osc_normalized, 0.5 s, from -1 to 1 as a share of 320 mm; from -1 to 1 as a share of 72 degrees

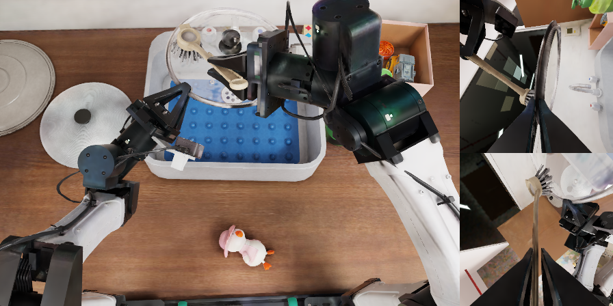R 334 23 445, 39 86 -32, -65 1 -76, 13. L 372 81 316, 63 -71 32, 24 -21 -95, 6. Camera 31 16 894, 36 -2 -93, -3 -100 1

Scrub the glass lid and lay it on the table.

[-0.152, -0.285, 0.003, 0.025, -0.025, 0.073, 1.00, 0.000, -0.002, -0.001, 0.000, 0.000, 0.000, 1.00]
